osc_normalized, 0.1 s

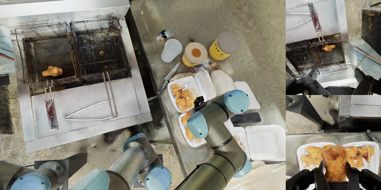R 276 -455 202, 2 -7 -100, 97 23 1, 50. L 371 313 408, 46 3 -89, 0 100 3, 87. Camera 174 -62 965, 24 -17 -96, -4 -99 16

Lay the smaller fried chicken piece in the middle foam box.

[-0.007, -0.097, -0.134, 0.000, 0.000, 0.000, -0.12, 0.000, 0.000, 0.000, 0.000, 0.000, 0.000, -0.99]
